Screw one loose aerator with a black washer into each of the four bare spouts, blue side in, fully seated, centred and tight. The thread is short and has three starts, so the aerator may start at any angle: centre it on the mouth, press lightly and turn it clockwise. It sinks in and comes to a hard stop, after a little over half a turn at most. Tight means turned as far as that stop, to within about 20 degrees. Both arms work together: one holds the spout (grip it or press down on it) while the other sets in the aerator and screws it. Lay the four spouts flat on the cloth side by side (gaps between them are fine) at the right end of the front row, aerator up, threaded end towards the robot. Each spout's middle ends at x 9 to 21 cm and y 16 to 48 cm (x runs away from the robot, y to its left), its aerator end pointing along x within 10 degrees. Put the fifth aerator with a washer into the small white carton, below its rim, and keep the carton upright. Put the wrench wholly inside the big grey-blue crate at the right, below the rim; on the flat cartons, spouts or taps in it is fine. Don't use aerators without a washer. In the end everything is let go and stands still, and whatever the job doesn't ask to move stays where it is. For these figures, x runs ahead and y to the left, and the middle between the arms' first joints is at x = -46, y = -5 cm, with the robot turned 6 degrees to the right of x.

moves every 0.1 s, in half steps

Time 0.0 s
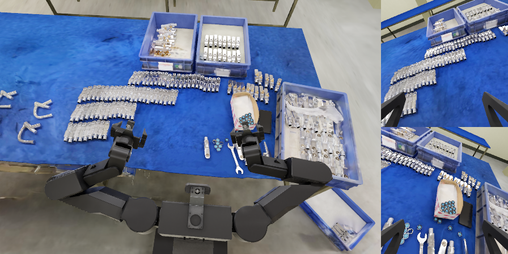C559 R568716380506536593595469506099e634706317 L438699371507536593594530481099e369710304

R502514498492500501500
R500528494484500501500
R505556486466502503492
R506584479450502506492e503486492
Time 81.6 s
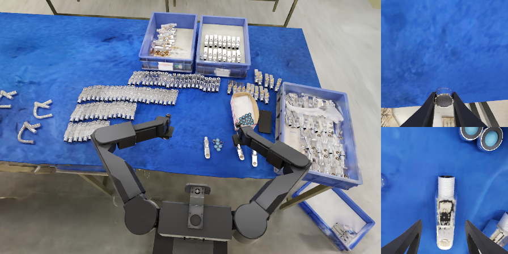C559 R579797393499600502599500517055e622718335 L466776395500600499597500477023e409697355

R505542490
R506530494
R504522494
R505522492496502498500e494500504
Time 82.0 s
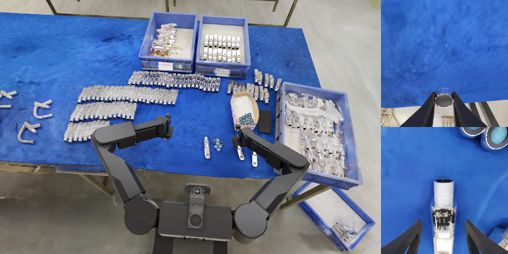C559 R579801393499600502599500517055e621721335 L466776395500600499597500477023e409697355

R503520492e494498504
R501514490
R502508494498502500493
R500506494498500502493
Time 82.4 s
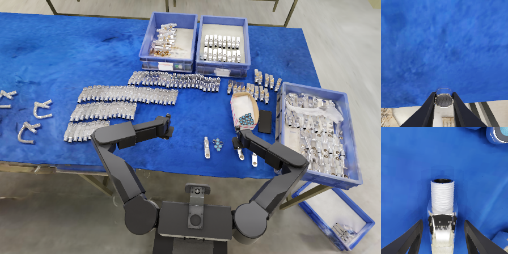C559 R580803392500600501599499517050e621721336 L466776395500600499597500477023e409697355

R500504494498500502486
R502504494498502500486
R502504494498502500486
R502504494498500500486
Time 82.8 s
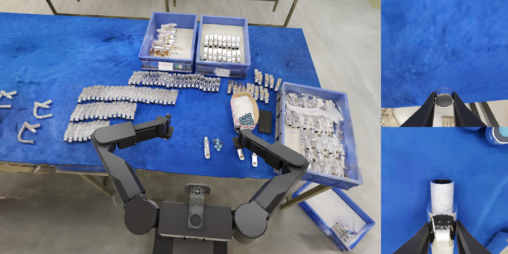C559 R580803392500600501599499517030e621721336 L466776395500600499597500477023e409697355

R500504494498500500486
R500504494498500500486
R500504494498500502493
R500504494498500502493
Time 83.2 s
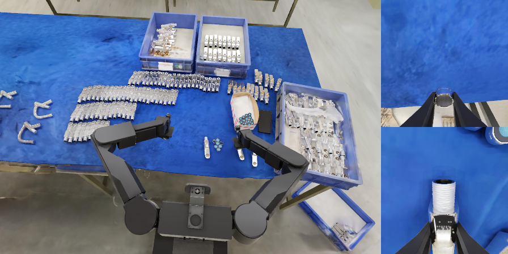C559 R580803392500600501599499517028e621721336 L466776395500600499597500477023e409697355

R502504494498500500493
R502502494
R502490494
R502478494
R489452493498492502490
R480426496500482502490
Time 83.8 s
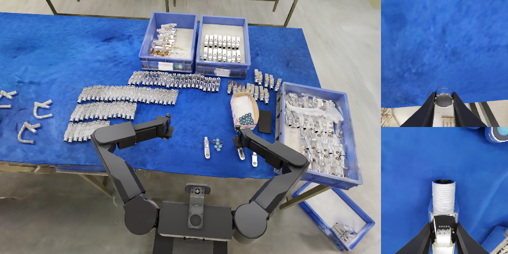C559 R579799392501600499598500520028e621719336 L466776395500600499597500477023e409697355

R461432495502456502490
R455454492502436502490
R451478484500432500490
R444484482498432498490e474464520
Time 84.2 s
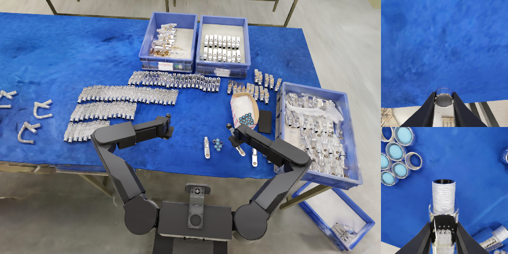C559 R572791391499600501584501554028e621714336 L466776395500600499597500477023e409697355

R437480485500430498490e466460529
R439474493502430498490
R445482492502432500490
R447488492500434500490
